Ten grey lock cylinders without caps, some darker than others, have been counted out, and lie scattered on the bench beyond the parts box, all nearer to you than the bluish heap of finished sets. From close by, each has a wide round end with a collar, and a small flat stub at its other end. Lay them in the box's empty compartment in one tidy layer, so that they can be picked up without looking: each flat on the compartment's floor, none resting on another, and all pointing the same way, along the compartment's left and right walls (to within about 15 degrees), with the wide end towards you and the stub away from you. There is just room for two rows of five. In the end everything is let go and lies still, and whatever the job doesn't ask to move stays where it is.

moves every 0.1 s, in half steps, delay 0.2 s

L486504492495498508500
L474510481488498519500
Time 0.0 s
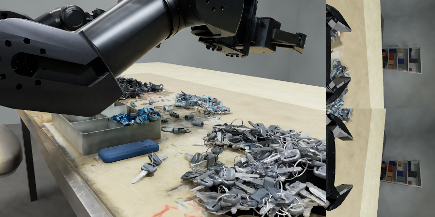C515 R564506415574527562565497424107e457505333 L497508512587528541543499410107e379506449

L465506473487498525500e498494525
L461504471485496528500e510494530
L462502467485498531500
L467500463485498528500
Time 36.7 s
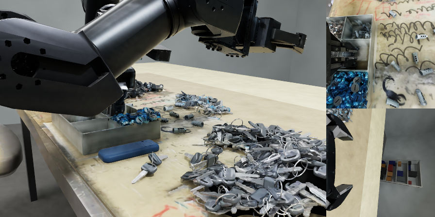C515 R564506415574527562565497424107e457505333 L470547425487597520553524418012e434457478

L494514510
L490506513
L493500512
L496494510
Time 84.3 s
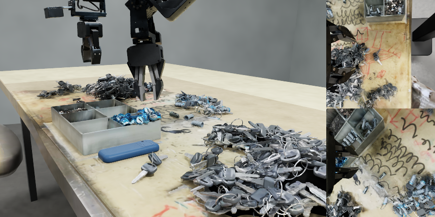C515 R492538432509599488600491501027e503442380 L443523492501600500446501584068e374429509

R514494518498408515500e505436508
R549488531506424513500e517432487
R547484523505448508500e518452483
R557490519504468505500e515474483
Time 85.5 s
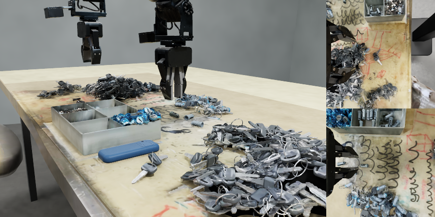C515 R507540444502600499580499560027e503438381 L443523492501600500446501584068e374429509

R504514505
R505514503502498501500
R505514503e499522494
R508514503e498526496
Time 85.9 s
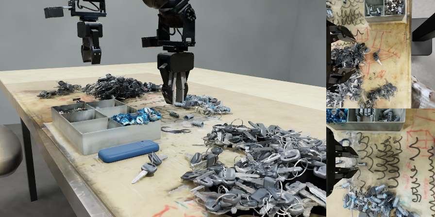C515 R508543446501600500580500560027e503441381 L443523492501600500446501584068e374429509

R500512500
R498506499
hold
hold
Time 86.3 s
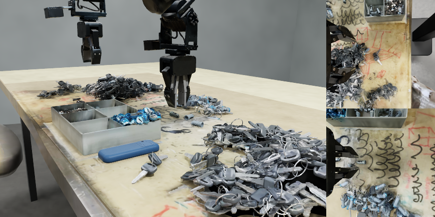C515 R509545446501600500580500560027e502445380 L443523492501600500446501584068e374429509

hold
R497520501
R497540501499498502500
R494540499
R495530497
R498518499e496526495
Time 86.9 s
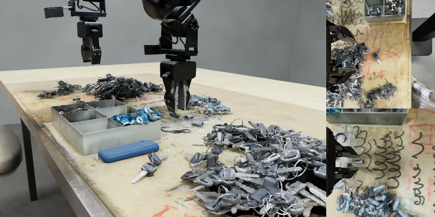C515 R509549447500600500579500561027e501447381 L443523492501600500446501584068e374429509

R498512499e498524492
R492508497501500503473
R497502498500500500473
R498500499500500500485
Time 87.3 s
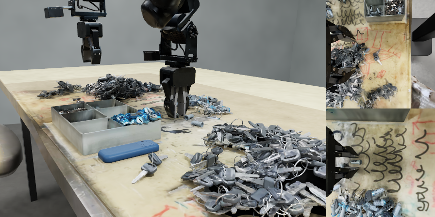C515 R509553447500600500579500562021e500451381 L443523492501600500446501584068e374429509

R497500501500500500489
R497500501500500500489
R497500501500500500489
R497478501
R497456501502498501490
R496430500508482503490
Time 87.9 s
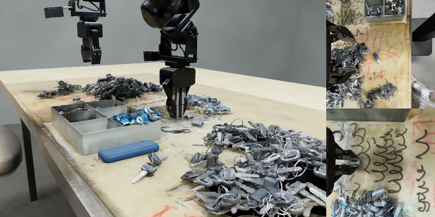C515 R509552446500600499579501561012e501451380 L443523492501600500446501584068e374429509

R488420493511470505490
R471442479511468502490e540466440
R456468468511470502490e533486440
R453490473508478505490
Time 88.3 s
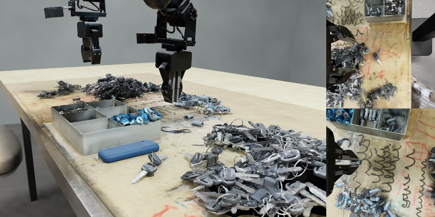C515 R505540445497600504569499572012e507443374 L443523492501600500446501584068e374429509

R458496473508478503490
R447496467511474502490
R455498470508478503490
R459498472506480501490
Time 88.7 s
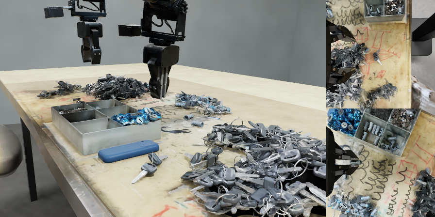C515 R495538440493599511555495583012e511442365 L443523492501600500446501584068e374429509

R458498473509478501490
R456500472509478501490
R478500482503488499490
R481500486503490499490
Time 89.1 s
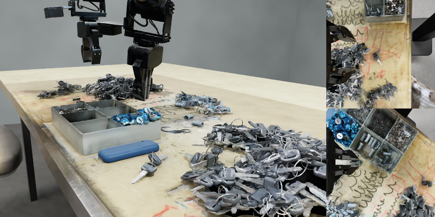C515 R485538435490598516541490591012e513441359 L443523492501600500446501584068e374429509

R480502487504488500490e503506483
R477504483504490500490e503508483
R481506486503494502490
R484504488502492501490
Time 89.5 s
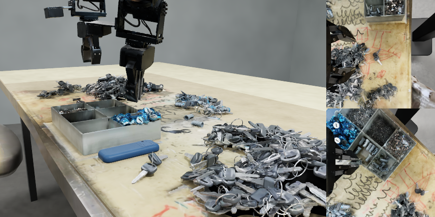C515 R481538432489598518533487593012e514441356 L443523492501600500446501584068e374429509

R487504490503494499490
R486504492503494499490
R487502490500494500490
R489502491502494501490
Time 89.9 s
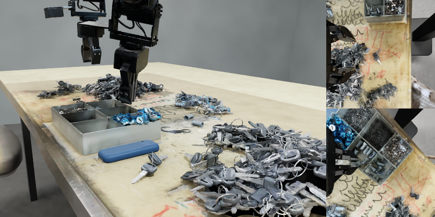C515 R478538430487597520529485595012e514441355 L443523492501600500446501584068e374429509

R496500495508450491490
R502500497513408480490
R514502492511398474490
R515500495511398474490
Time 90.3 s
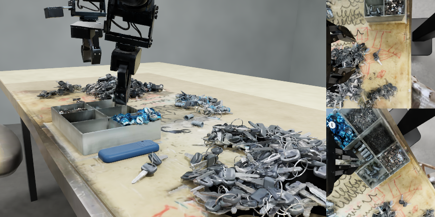C515 R474539429485597521501479598012e514438355 L443523492501600500446501584068e374429509

R515500498508444484490e495476516
R514500500501488494490e500498500
R503500499
hold
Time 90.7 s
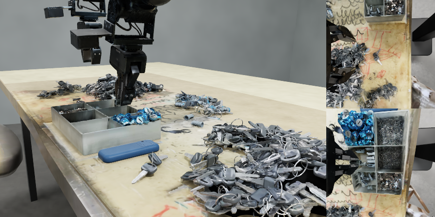C515 R476539429487597520448476582012e514430359 L443523492501600500446501584068e374429509

hold
R499516497
R499530497
R501540498
R503540499
